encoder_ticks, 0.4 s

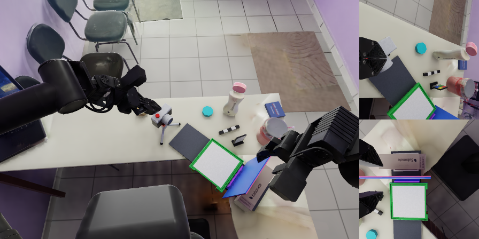R joints 103 -68 -127 -139 -24 -18 93, 232 -331 318, 6 7 -100, 66 74 10, 42. L joints -103 44 -97 -106 77 44 -23, 477 -2 218, 13 -63 -77, -98 -21 0, 0. Camera 81 -72 919, 45 -2 -89, -4 -100 0
3215,1276,599,464,1781,1848,3109,42,874,2548,942,841,2928,2548,1787,0

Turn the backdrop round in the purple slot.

3274,1302,584,453,1805,1832,3056,34,874,2548,942,841,2928,2548,1787,0
